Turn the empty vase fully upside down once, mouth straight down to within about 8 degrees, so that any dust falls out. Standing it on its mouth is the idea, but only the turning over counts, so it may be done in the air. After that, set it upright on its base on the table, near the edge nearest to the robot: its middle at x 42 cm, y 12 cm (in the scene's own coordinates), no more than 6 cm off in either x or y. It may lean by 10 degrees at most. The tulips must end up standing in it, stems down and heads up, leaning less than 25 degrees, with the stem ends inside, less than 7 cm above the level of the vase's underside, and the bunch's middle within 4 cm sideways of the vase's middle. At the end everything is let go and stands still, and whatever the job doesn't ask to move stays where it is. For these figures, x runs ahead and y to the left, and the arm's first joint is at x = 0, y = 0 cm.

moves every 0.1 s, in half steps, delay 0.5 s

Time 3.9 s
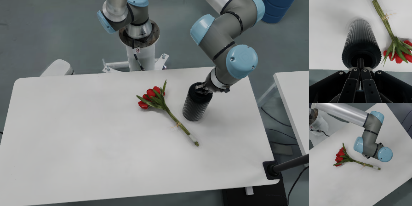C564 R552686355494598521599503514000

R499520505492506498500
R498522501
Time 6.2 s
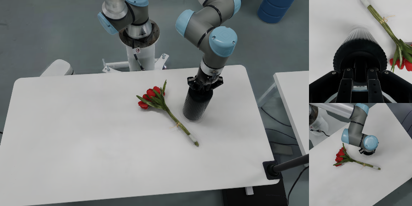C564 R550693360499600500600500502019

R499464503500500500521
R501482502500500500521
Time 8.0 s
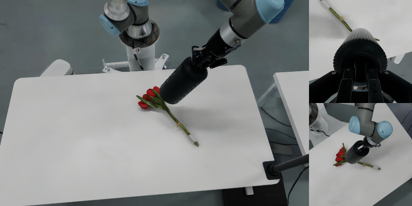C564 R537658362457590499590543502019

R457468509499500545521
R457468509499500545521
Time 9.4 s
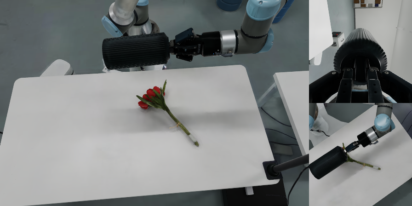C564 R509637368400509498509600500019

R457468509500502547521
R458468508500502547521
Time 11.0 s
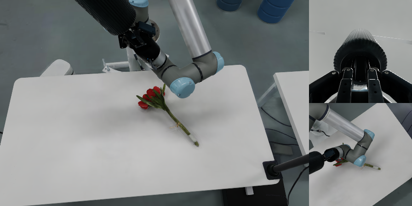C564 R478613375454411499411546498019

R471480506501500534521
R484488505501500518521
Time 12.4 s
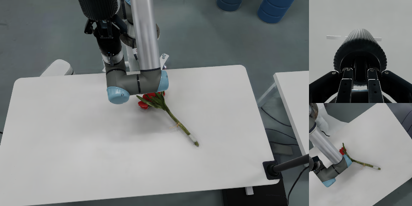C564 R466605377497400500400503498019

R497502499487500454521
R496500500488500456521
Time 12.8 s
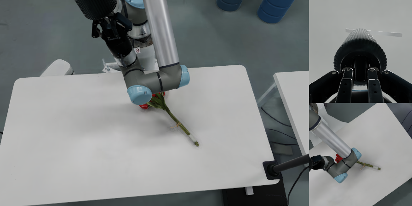C564 R466605378472404508404528497019

R498502501488500456521
R498502501488500456521
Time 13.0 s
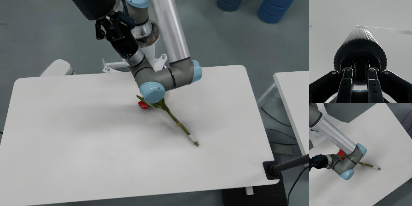C564 R465605378458410511409541496019

R498502501488500456521
R498502501487500454521
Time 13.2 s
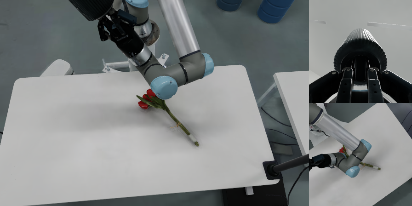C564 R465605378446417515416554494019

R498502501488500456521
R498504501488500456521
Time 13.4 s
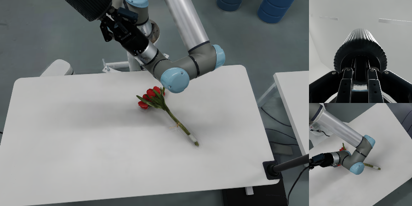C564 R465605378435426518424565492019

R498504501488500456521
R500504500487500454521
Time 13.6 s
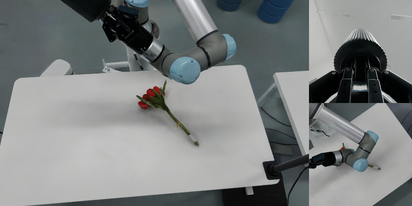C564 R465606378425437521434574489019

R500502500488500456521
R500504500488500456521
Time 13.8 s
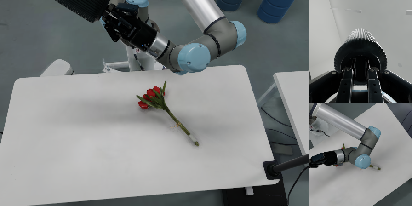C564 R464606378417449523445583486019

R500502500488498456521
R500504500488498456521
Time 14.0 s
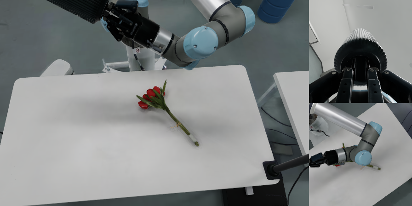C564 R464606378411462525457589483019

R500502500490500455521
R500504500490500455521
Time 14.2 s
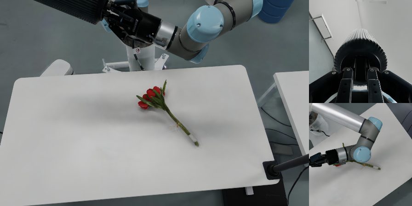C564 R464607378406476526471593479019

R500502500487500454521
R498504501488500456521
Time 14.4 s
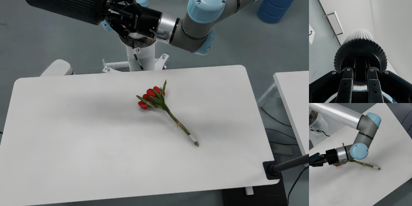C564 R464607378404491527484596475019

R500502500488500456521
R500504500488500456521
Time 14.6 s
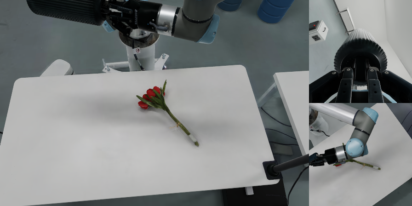C564 R464607378404505526498596471019

R500502500488500456521
R500502500488502456521
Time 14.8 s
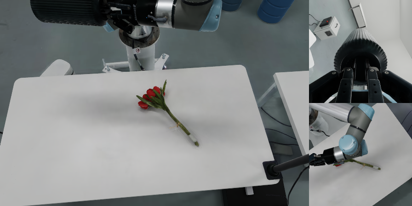C564 R464608378405520526512594468019

R500502500488500456521
R502502499487500454521
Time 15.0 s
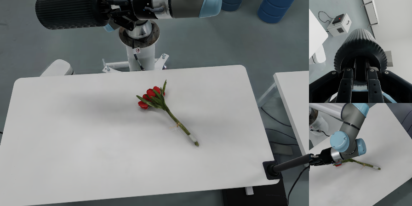C564 R464608378409534524525590464019

R501502502488500456521
R503504501490500455521
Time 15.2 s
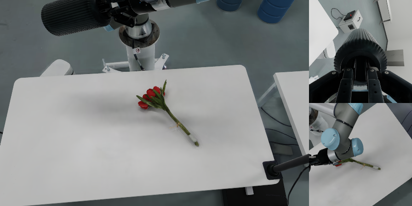C564 R465608378415548523537584461019

R501502502488500456521
R502504499488500456521
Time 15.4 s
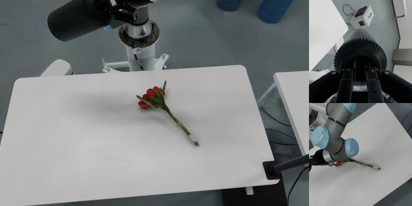C564 R465609378423560521548577458019

R502502499488502456521
R502502499490500455521
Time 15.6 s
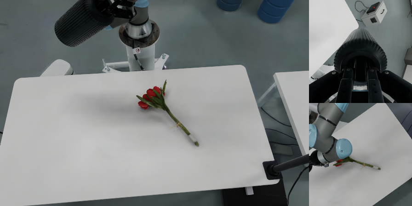C564 R465609378432571518559567455019

R502502499488500456521
R502502499488500456521
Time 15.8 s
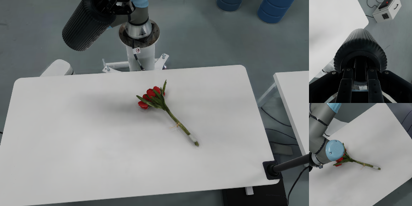C564 R465609378443581515568556453019

R502502499488500456521
R503502501491500461521
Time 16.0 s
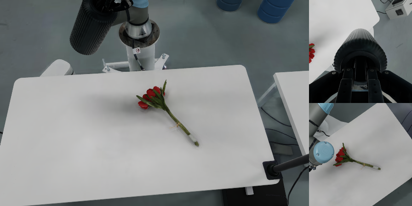C564 R465609378455589512575544451019

R503502501491500468521
R502500499494500482521
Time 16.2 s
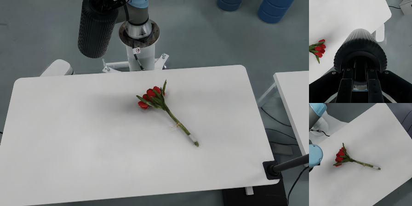C564 R466609378469595509580531449019

R499500498498500492521
R499500498500500500521
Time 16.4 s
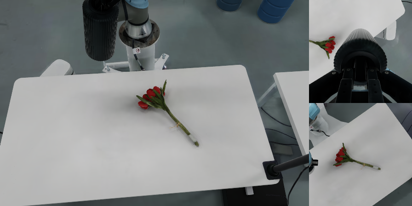C564 R466609377482598505584518448019

R498502501500500500521
R500502500500500500521
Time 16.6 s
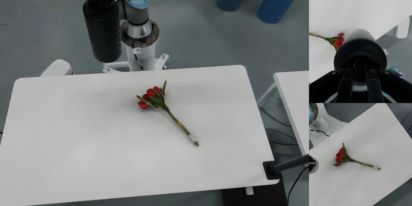C564 R466609378494600502585506448019

R500502500500500500521
R499500498500500500521
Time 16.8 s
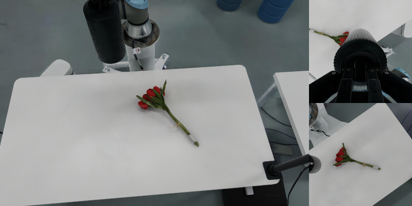C564 R466609378500600500585500448019

R499500498500500500521
R500500500500500500521
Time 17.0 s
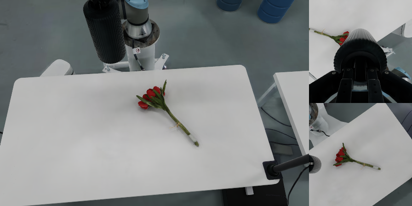C564 R466609378500600500585500448019

R500500500500500500521
R500500500500500500521
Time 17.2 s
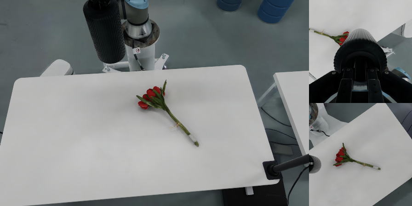C564 R466610378500600500585500448019

R501508497500500500521
R504530486500500500521
R505566474500500500521
R507600464500500500521
R507632461500500500521
R507656464500500500521
R505678474500500500521
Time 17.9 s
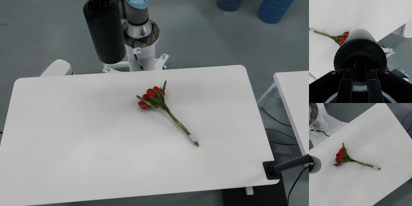C564 R466610377500600500585500448019

R503688489500500500521
R500694507502500499521
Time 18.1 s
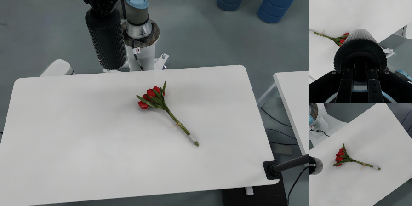C564 R467617374500600500585500448019

R497688523500500500521
R493678536500500500521
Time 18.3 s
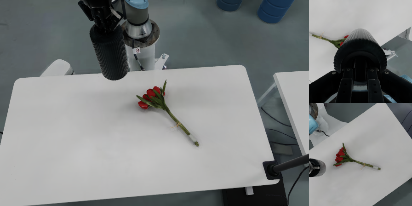C564 R468630370500600500585500448019

R493658543500500500521
R492630546500500500521
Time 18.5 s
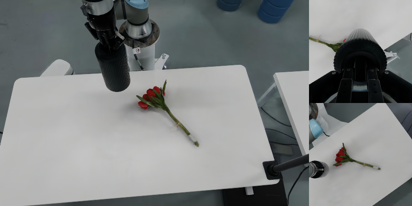C564 R468646368500600500585500448019

R494598541500500500521
R496560528500500500521
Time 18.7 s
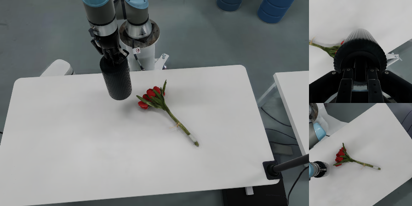C564 R468664369500600500585500448019

R498526513500500500521
R499506503500500500521
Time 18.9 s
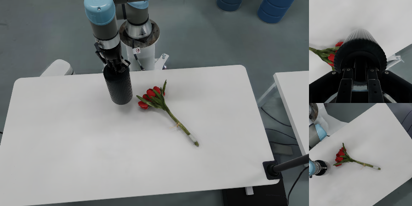C564 R468680372500600500585500448019

R499502503500500500521
R499502503500500500521
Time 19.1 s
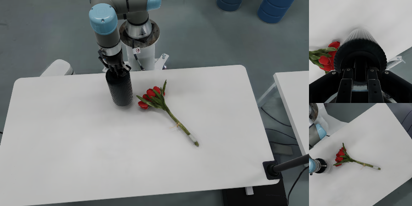C564 R467692376500600500585500448019

R501502502500500500521
R500502500503500501521
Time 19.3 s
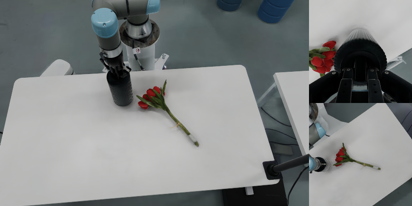C564 R467697378500600500585500448019

R500502500503500501521
R499500503501500502521
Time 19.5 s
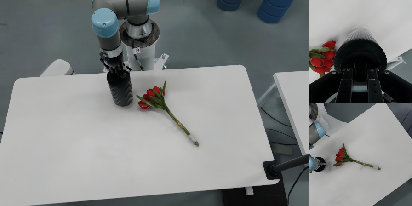C564 R467697379500600500585500448019

R499500503500500500496
hold
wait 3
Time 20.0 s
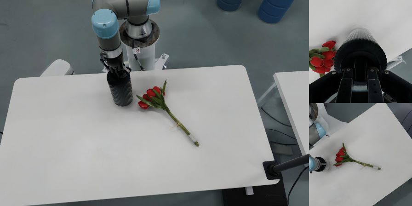C564 R467697379500600500585500448019

hold
R500500500500500500489
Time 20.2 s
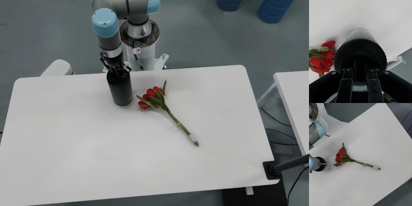C564 R466697379500600500585500448019

R500500500500500500489
R500496500500500500490
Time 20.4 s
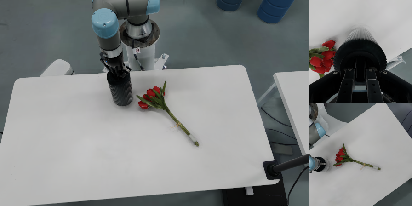C564 R466697379500600500585500448015

R500494500
R500482500
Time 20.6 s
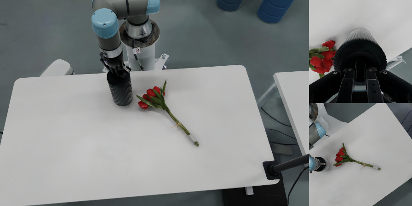C564 R466697379500600500585500448015

R500472500
R500446500500492500496
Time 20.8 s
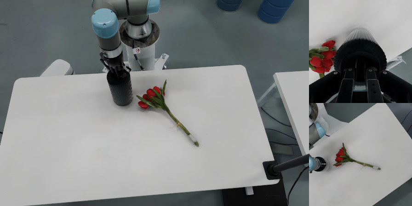C564 R466697379500600500585500448009

R500428500500484500514
R530420485500470500500
